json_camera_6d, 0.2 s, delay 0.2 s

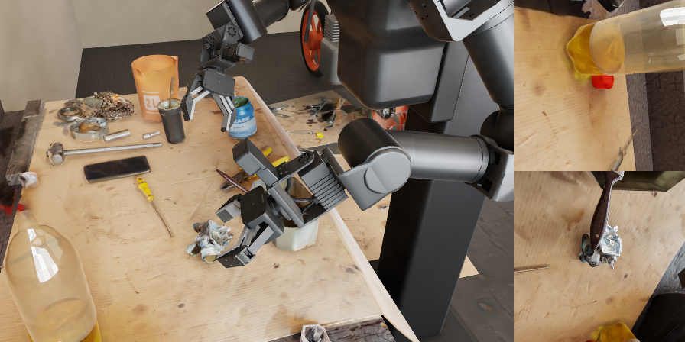R -112 -100 1047, -14 98 -15, -81 -20 -55, 87. L -72 122 795, -82 51 24, -9 -54 84, 107. Camera 701, -1 -83 -56
{"right": {"position": [-0.112, -0.100, 1.047], "rotation": [0.566, -0.046, -0.823, -0.812, -0.202, -0.547], "gripper": 0.087}, "left": {"position": [-0.072, 0.122, 0.795], "rotation": [-0.559, -0.667, -0.492, -0.089, -0.542, 0.836], "gripper": 0.107}}

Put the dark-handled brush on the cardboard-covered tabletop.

{"right": {"position": [-0.102, -0.094, 1.023], "rotation": [0.770, -0.030, -0.637, -0.637, -0.057, -0.768], "gripper": 0.077}, "left": {"position": [-0.072, 0.122, 0.795], "rotation": [-0.559, -0.667, -0.492, -0.089, -0.542, 0.836], "gripper": 0.107}}
